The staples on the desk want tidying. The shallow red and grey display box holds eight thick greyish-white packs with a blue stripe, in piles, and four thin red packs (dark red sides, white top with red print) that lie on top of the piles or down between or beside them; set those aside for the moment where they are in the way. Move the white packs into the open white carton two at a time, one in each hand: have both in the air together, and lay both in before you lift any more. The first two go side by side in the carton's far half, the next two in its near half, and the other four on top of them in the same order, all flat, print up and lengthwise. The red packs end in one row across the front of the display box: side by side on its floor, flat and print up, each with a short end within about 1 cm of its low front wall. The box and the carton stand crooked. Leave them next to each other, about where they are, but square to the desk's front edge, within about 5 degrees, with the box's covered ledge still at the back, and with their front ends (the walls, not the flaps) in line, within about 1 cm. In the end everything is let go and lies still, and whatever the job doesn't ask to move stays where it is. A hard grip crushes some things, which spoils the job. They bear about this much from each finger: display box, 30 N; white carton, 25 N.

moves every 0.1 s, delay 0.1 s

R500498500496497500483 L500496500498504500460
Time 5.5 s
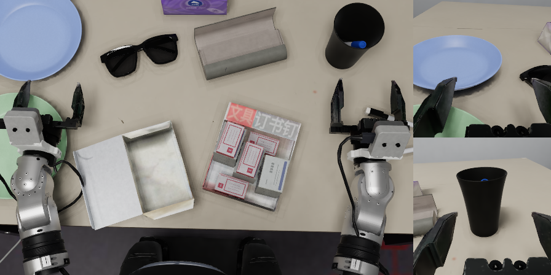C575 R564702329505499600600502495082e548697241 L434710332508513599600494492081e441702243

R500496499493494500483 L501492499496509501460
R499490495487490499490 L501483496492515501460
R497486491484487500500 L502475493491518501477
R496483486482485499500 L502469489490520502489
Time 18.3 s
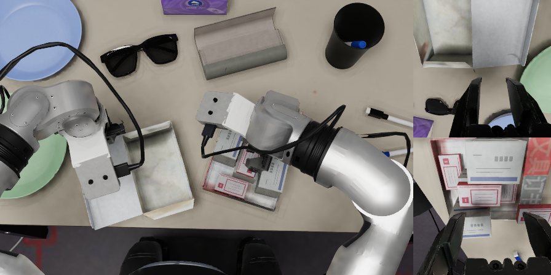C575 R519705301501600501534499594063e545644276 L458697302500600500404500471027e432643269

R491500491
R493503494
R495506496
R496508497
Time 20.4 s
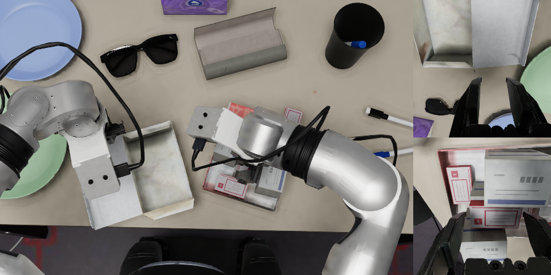C575 R516712298500600500533500594063e544648277 L458697302500600500404500471027e432643269

hold
R500502499500499499476
R500502499500499499476
R501501499500500499486
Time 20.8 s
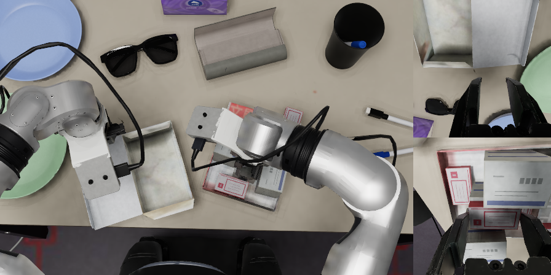C575 R515713298500600500533500594053e543648277 L458697302500600500404500471027e432643269

R501501500500500500487
R501500500500500500487
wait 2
R501486500
R501473500
R501470502
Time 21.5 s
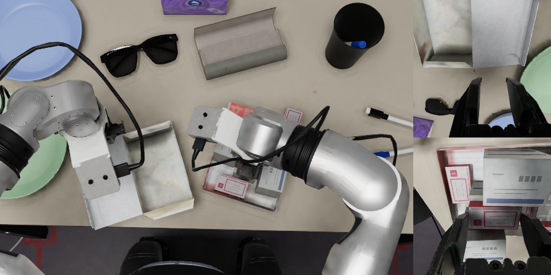C575 R516711299501600501533499594052e544647277 L458697302500600500404500471027e432643269

R501477502
R512488512
R524495523
R524499526
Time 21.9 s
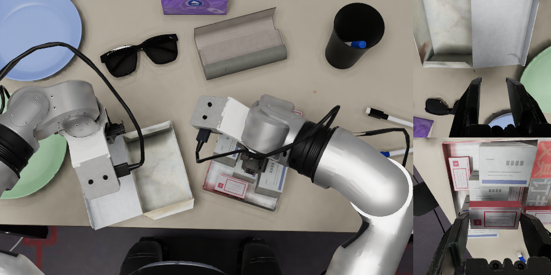C575 R518704300500600499533501594053e544642276 L458697302500600500404500471027e432643269

R526499528501498499490
R527498529
R529497531
R524498525
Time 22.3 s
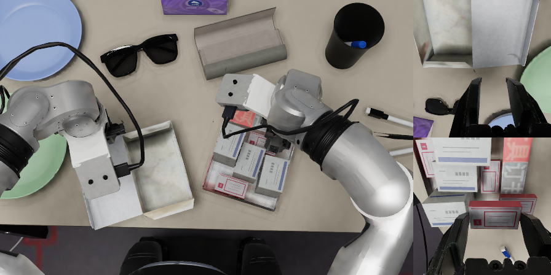C575 R527704309500600499532501595052e546642275 L458697302500600500404500471027e432643269

R519501519
R510508511
R505513506
R501515503
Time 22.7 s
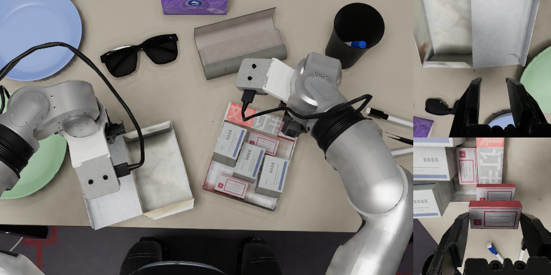C575 R533706314500600499532501595052e545645276 L458697302500600500404500471027e432643269

R501512504
R499508504
R499505504
R499505503
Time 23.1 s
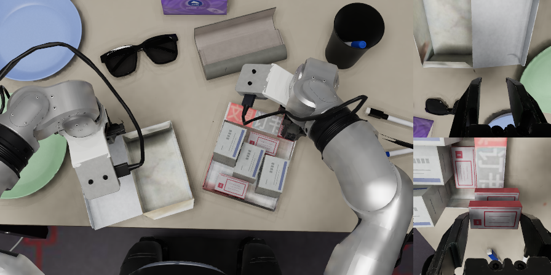C575 R534710314501600498532501595052e545648276 L458697302500600500404500471027e432643269

R499506503
R499506503
R498505503
R499502503
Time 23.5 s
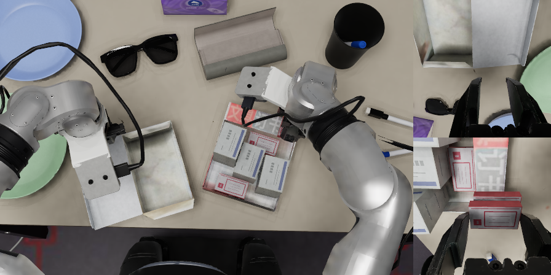C575 R534713314501600498532501595052e545649277 L458697302500600500404500471027e432643269

R498500503
R499499503
R499499502
R499499502
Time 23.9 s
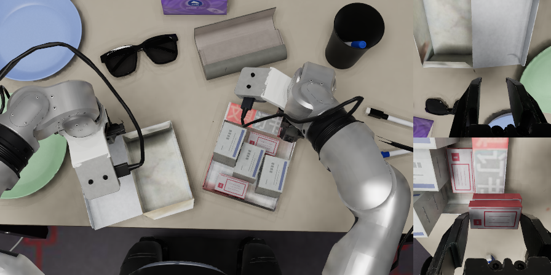C575 R534714314501600499531501595052e545650277 L458697302500600500404500471027e432643269

R499498502
R499498502
R499498501
hold
hold
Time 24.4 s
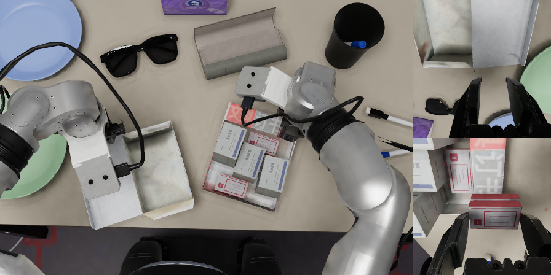C575 R534714314501600499532500595052e545650277 L458697302500600500404500471027e432643269

hold
hold
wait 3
R501500500500500500514
R501500501500500500511
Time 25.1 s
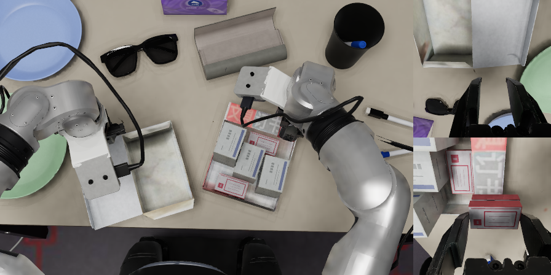C575 R533713314501600499531500595054e544650277 L458697302500600500404500471027e432643269

R500500500500500500507
hold
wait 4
R500483500
R500464500
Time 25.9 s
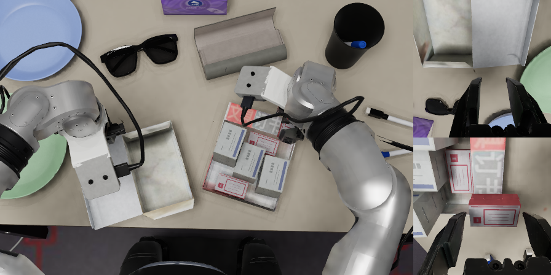C575 R533713315501600500531500595063e545649277 L458697302500600500404500471027e432643269

R500468495500499500505
R499485489499499500505
R494498475
R488500467499498500500
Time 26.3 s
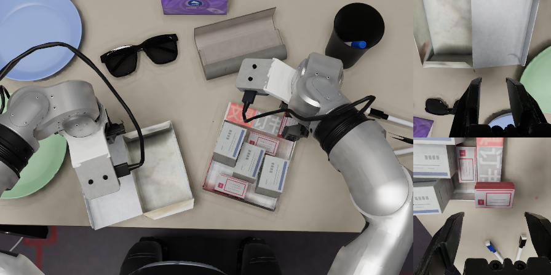C575 R533703313501600501530499595067e547642275 L458697302500600500404500471027e432643269

R488500468
R487502470499497500500
R489502474499497501500
R490502476
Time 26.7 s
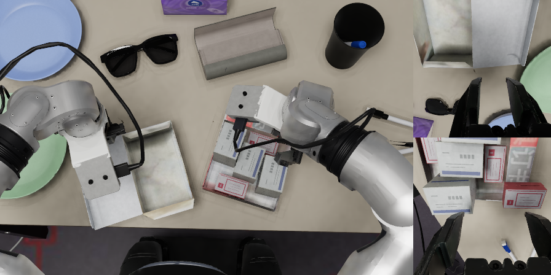C575 R530704303501600500528499596067e550640272 L458697302500600500404500471027e432643269

R491501480
R492502483500498500500
R494502486
R496502488
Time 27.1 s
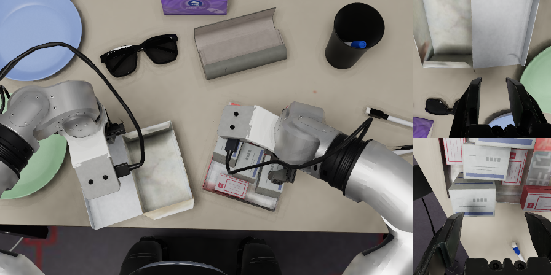C575 R527704297501600501526499597067e552639271 L458697302500600500404500471027e432643269

R497502490
R496503490
R496503490
R496503490
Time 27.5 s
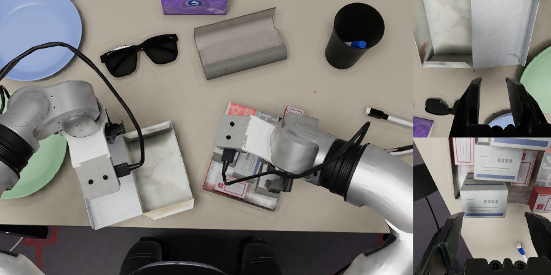C575 R526704294501600501526499597067e553640271 L458697302500600500404500471027e432643269

R497502493
R498502496
R499501498
R499501498
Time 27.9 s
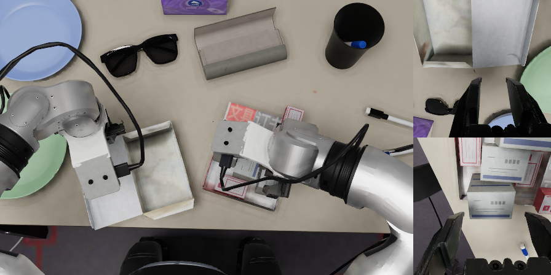C575 R525704292501600501526499597067e553640271 L458697302500600500404500471027e432643269

R499501498
R499501498
R499501499
hold
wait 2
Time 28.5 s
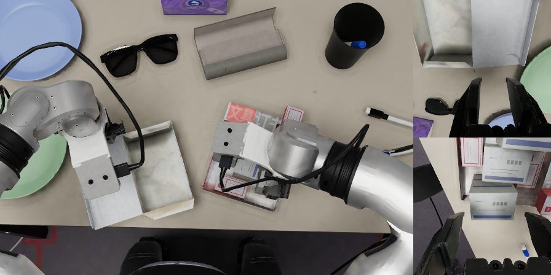C575 R525705292501600500526499597067e553641271 L458697302500600500404500471027e432643269

R500505499
R500510500
R500515500
R499517501
R499512501
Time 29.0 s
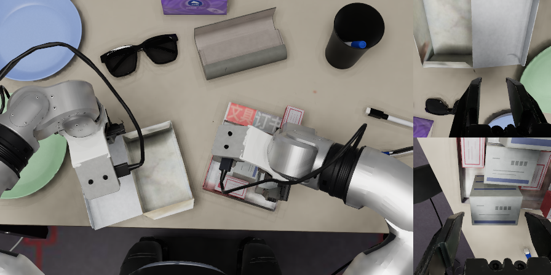C575 R525708291501600499526500597067e553643271 L458697302500600500404500471027e432643269

R500506502
R500502502 Le503495500
Le503495500
R500501501500499500471
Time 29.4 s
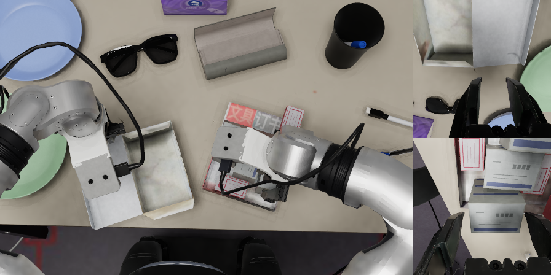C575 R525710292500600500526500597067e553644272 L458697302500600501404500471027e432642269

R500501501500499500471 L500502499
R501500501500499500483
R501500501500500500491
R501500501500500500491
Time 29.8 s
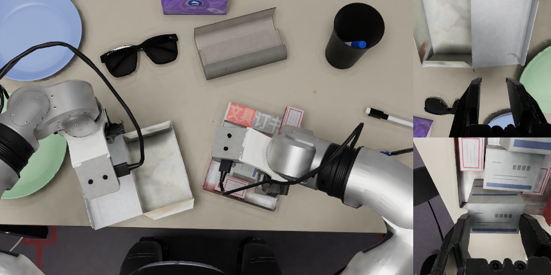C575 R525711292500600500525500597048e553644272 L457697302500600500404500470027e432641269

R500499501500500500491
R500498500
R500496500
R501481500501499500490
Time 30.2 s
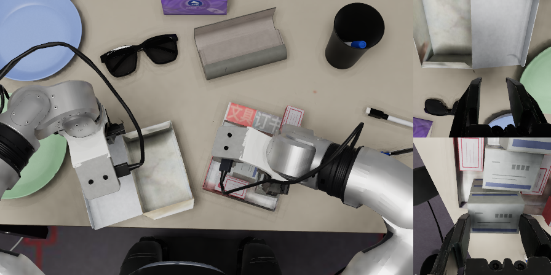C575 R525710292500600500525500597048e553643271 L457697302500600500404500470027e432641269

R502467499
R502474498
R507487497501493499490
R513494498504487499490
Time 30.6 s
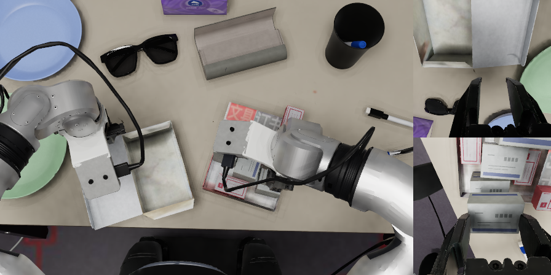C575 R526702292500600501524499597048e554639269 L457697302500600500404500471027e433641269

R519495500507482499490 L510502499
R520499499508479499490 L519505498
R518501499507480499490 L530508496
R515502499506481500490 L536509495
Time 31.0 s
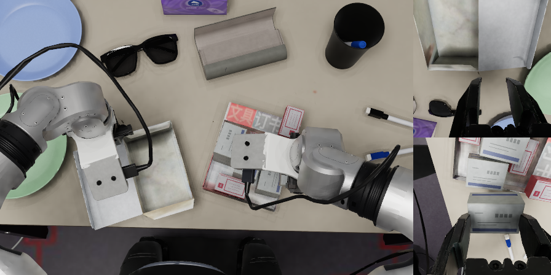C575 R532700292500600510506490599048e560636263 L461698301500600500404500471027e434641270

R513502499505483500490 L540510496
R513501499505484500490 L539510496500500500500
R511501499504486500490 L534509497
R509501499503488500490 L527508497
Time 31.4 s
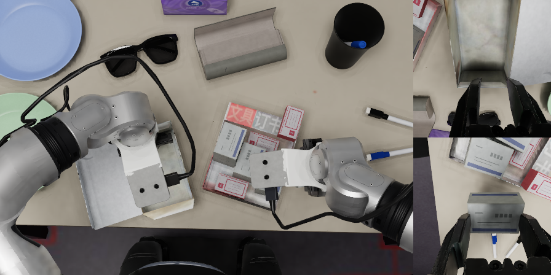C575 R537700292498599516488483598048e565636257 L475702299499600500404499473027e441641275

R506501498503490501490 L522507497
R505502498502492501490 L518506498
R503502497501495500490 L511504498
R502502497500496500490 L509505499
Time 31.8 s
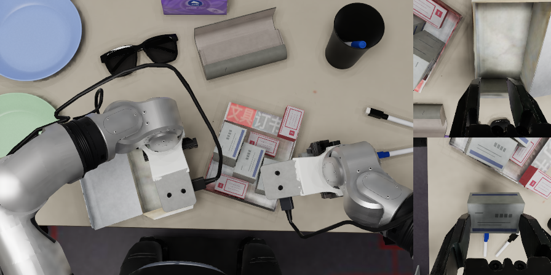C575 R540700292495598520478479595048e568637252 L483704298499600500404499473027e447642277

R503502498500497500490 L507505500
R502502498500496500490 L508506499
R502502498499497500490 L507505500
R503502498500498500490 L507505499
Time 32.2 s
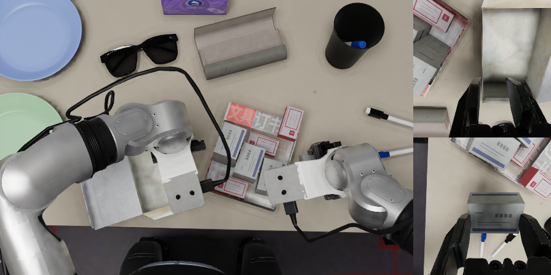C575 R540700292494598521474478594048e568637251 L486705297499600500404499473027e449643278

R504502498500498501490 L507505499
R503502498 L506504500
R501502498 L504502500
R501502498
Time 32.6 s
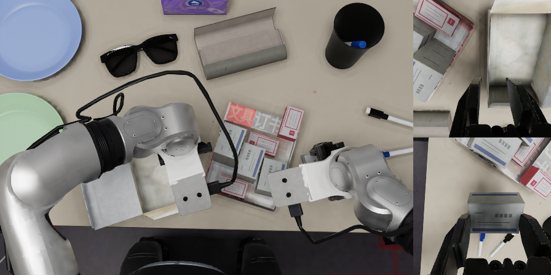C575 R541700292493597522472477593048e569637250 L487707297499600500404499473027e451643279

R501502498
R501502499
hold
hold
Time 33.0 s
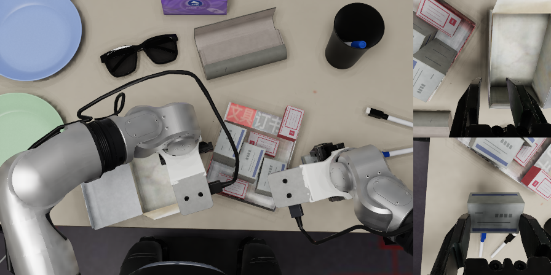C575 R541701292493597521472478593048e569637250 L488707297499600500404499472027e451644279

hold
hold
R510500500 L501506502
R520500500 L504512505500499500500
R517500500 L503521505
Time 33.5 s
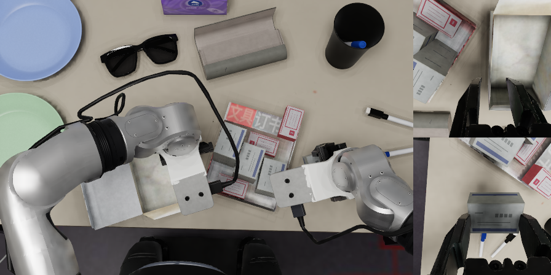C575 R543701292493597521473478594048e569638249 L488708297500600499404499471027e451645279

R507500500 L501526504
L498521502
L499513502
L499505502502500500479
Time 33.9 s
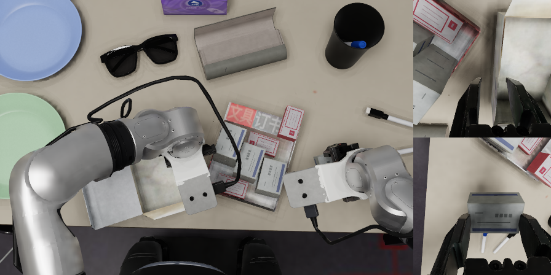C575 R546701292493597521472478593048e570638246 L489715298500600498405500470027e453649280

L499503501501501500479
L498501500501501501489
L498501500
hold
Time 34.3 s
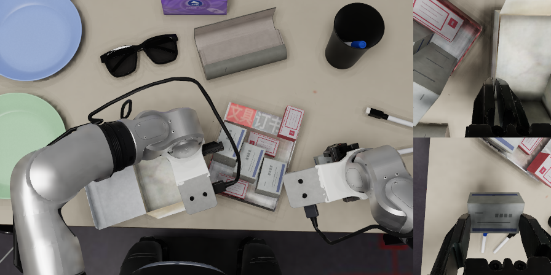C575 R546701292493597521472478593048e570638246 L489716298501600500405501470002e453649281

hold
hold
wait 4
L500501499499503500500
L500501499499505500500
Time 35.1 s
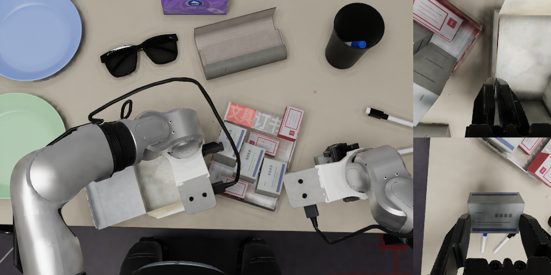C575 R546701292493597521472478593048e570638246 L489716298501600500404501471002e453649281

L500501499500510500500
L501501498500512500500
L502501498499515500500
L502501497499515500500
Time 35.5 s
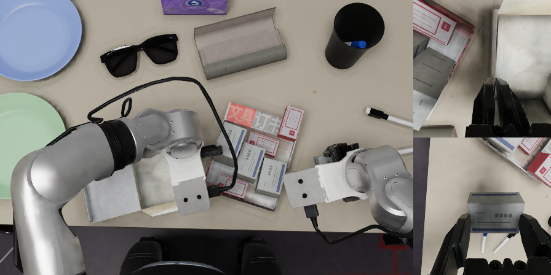C575 R546701292493597521472478593048e570638246 L489716298500600501402500482002e454649281

L502500497499515499500
L502500498499514499500
L502500498499510499500
L503500499499507499500
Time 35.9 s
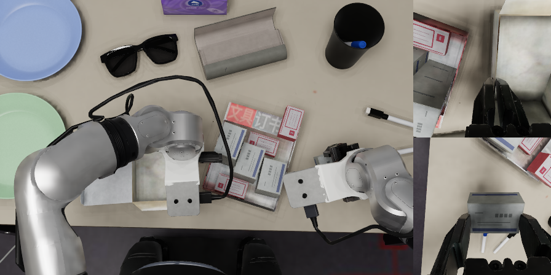C575 R546701292493597521472478593048e570638246 L489716298499600500400499498002e454650281

L502500499499503499500
L502500499
L502500499500500499518
L502500499500500499518
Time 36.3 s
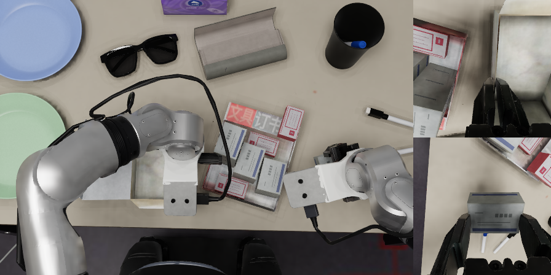C575 R546701292493597521472478593048e570638246 L489716298499600500400499503005e455650281

L502499499500500499511
hold
hold
hold
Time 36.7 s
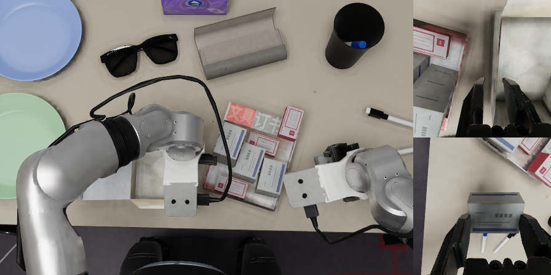C575 R546701292493597521472478593048e570638246 L489716298500600500400500503019e455649281

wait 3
L500485501
L500470500
L501470499
L502473497498500499540
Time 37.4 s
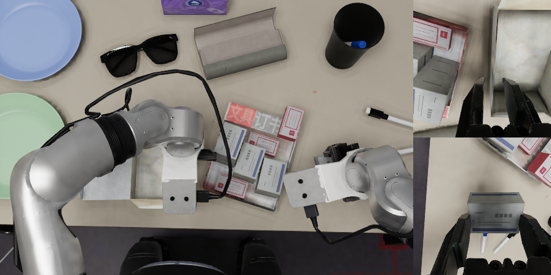C575 R546701292493597521472478593048e570638246 L489710299500600501400500502019e454647280

L502474498498499500540
L505480500499493499534
L508490502499487499515e502499500
L510497504500481499506
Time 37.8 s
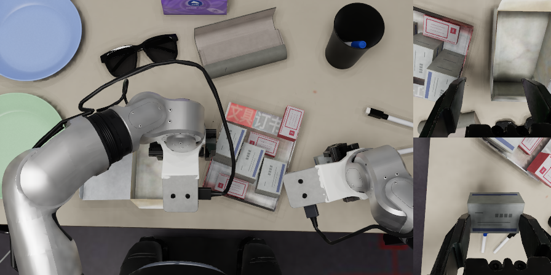C575 R546701292493597521472478593048e570638246 L490703298500600500400500497066e454643279

L513498504500479500500
L513499504500478500500
L513499505499477500500
L512498507500476499500
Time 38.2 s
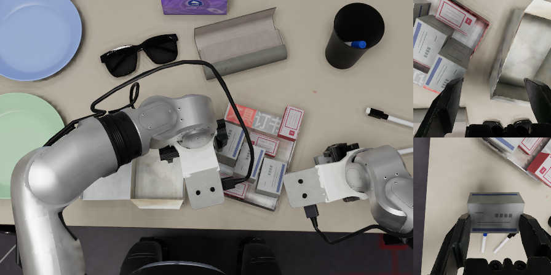C575 R546701292493597521472478593048e570638246 L494703299500600500403500476067e456643280

L513498507500476499500
L512497507501476500500
L513497507501476500500
L512497507500476500500
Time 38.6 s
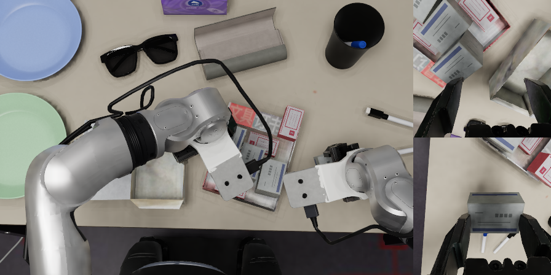C575 R546701292493597521472478593048e570638246 L498703301500600500413499450067e460644280

L512498507500476499500
L512497507500476499500
L512498507501476500500
L512498507501476500500
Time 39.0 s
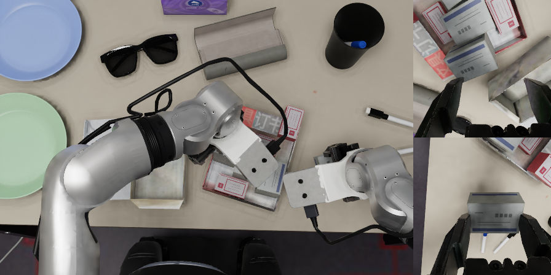C575 R546701292493597521472478593048e570638246 L502703302499600499430499429067e465644280

L511497508501477500500
L507497507501483499500
L506498506501486499500
L505499505500486500500
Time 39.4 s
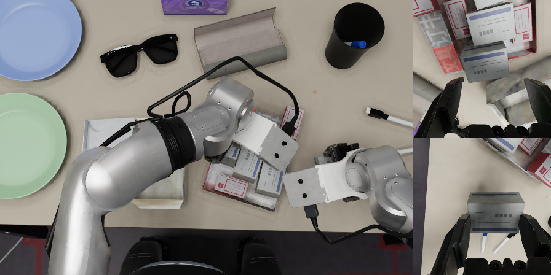C575 R546701292493597521472478593048e570638246 L506703304499600500448500415067e471646279

L507501505500485500500
L505502505500486500500
L504504504500488500500
L502503503500492500500
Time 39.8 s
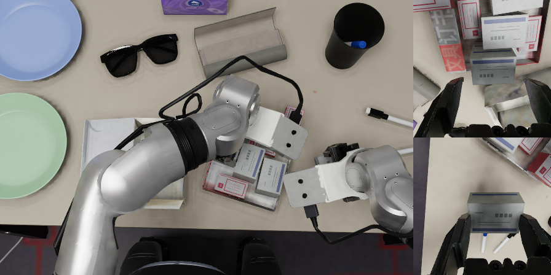C575 R546701292493597521472478593048e570638246 L508703305500600500461500408067e474647278

L500502502500496500500
L499500502
hold
hold
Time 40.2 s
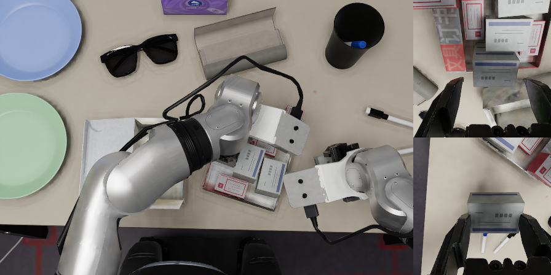C575 R546701292493597521472478593048e570638246 L509704305500600500465500406067e476648278

hold
hold
hold
hold
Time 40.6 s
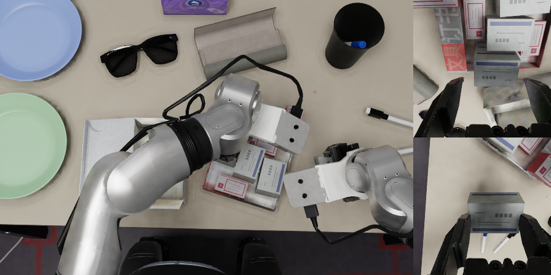C575 R546701292493597521472478593048e570638246 L509704306500600500466500406067e476648278

L498505499
L498510499
L498516498
L498520498
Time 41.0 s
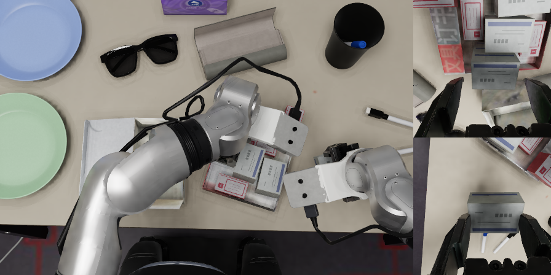C575 R546701292493597521472478593048e570638246 L508706305500600499466499406067e475649278

L499514499
L500507499
hold
hold
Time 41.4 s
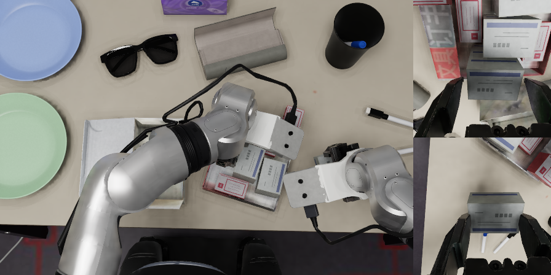C575 R546701292493597521472478593048e570638246 L508710305500600499467499406067e475651279

L500501500500501500471
L500501500500501500471
L500500500500501500482
L500500500500501500491
